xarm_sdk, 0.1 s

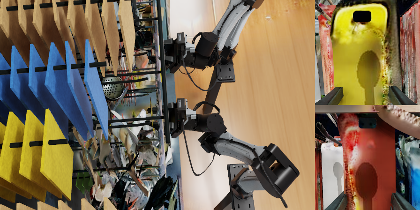R 307 -122 788, 93 -4 38, -4 -100 0, 43. L 319 95 762, 94 -5 33, -4 -100 -4, 43. Camera 327 534 1895, -2 -39 -92, -100 6 0
right.set_servo_cartesian([306.9, -122.2, 788.3, -0.5, -67.8, 178.4])
right.set_gripper_position(372)
left.set_servo_cartesian([319.3, 95.3, 762.1, -7.4, -70.5, -175.3])
left.set_gripper_position(376)

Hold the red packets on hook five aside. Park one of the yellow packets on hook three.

right.set_servo_cartesian([303.6, -158.9, 780.9, 0.7, -68.2, 179.2])
right.set_gripper_position(0)
left.set_servo_cartesian([312.6, 77.7, 782.3, -0.7, -68.4, -179.5])
left.set_gripper_position(0)
